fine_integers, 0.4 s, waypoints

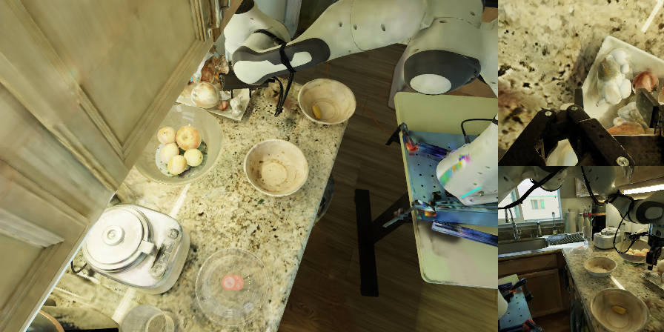R 701 -236 105, 1 -1 -100, 99 14 1, 57. Camera 622 471 961, 3 -45 -89, -100 -8 0
70090,-23583,10469,20533,23591,-43,5712

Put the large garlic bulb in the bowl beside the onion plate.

71402,-23733,9084,20973,23423,14,5751
